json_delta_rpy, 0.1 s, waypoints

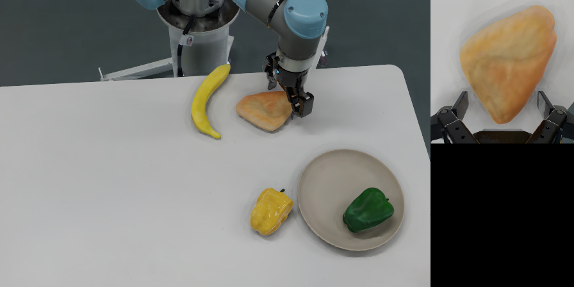R 340 270 17, 0 0 -100, -75 -67 0, 89. Camera 962 214 970, -45 -7 -89, -18 98 1

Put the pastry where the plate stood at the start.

{"arm": {"position": {"x": -0.2, "y": -0.6, "z": -0.3}, "rotation": {"roll": 0.1, "pitch": 0.1, "yaw": 0.1}, "grip": 0.95}}
